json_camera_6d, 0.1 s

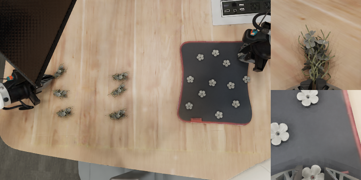R 343 -111 830, -26 12 96, 25 -95 19, 19. L -303 -40 928, 70 -33 63, 61 74 -29, 3. Camera 842, -17 -23 -96
{"right": {"position": [0.343, -0.111, 0.830], "rotation": [-0.934, -0.289, -0.212, 0.251, -0.949, 0.190], "gripper": 0.019}, "left": {"position": [-0.303, -0.040, 0.928], "rotation": [0.363, -0.588, -0.722, 0.610, 0.736, -0.293], "gripper": 0.003}}

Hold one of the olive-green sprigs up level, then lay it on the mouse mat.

{"right": {"position": [0.342, -0.112, 0.825], "rotation": [-0.935, -0.282, -0.213, 0.244, -0.951, 0.191], "gripper": 0.000}, "left": {"position": [-0.303, -0.041, 0.922], "rotation": [0.363, -0.589, -0.722, 0.610, 0.736, -0.293], "gripper": 0.000}}
